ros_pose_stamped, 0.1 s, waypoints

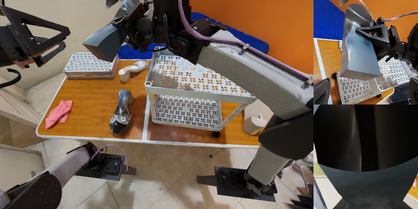R 341 177 419, 38 91 -16, 6 -20 -98, 31. L 206 257 469, 74 -61 -27, -38 -72 58, 85. Camera -28 11 620, 50 10 -86, 11 -99 -5
right_pose: {position: {x: 0.3412, y: 0.1768, z: 0.4191}, orientation: {x: -0.755, y: 0.101, z: -0.168, w: 0.625}}
right_gripper: {position: 0.0315}
left_pose: {position: {x: 0.2058, y: 0.2567, z: 0.4694}, orientation: {x: 0.798, y: -0.014, z: 0.473, w: 0.374}}
left_gripper: {position: 0.0851}

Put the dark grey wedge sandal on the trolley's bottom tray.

right_pose: {position: {x: 0.3523, y: 0.1922, z: 0.3874}, orientation: {x: -0.786, y: 0.152, z: -0.193, w: 0.567}}
right_gripper: {position: 0.0000}
left_pose: {position: {x: 0.2049, y: 0.2739, z: 0.4373}, orientation: {x: 0.813, y: -0.058, z: 0.504, w: 0.287}}
left_gripper: {position: 0.0861}
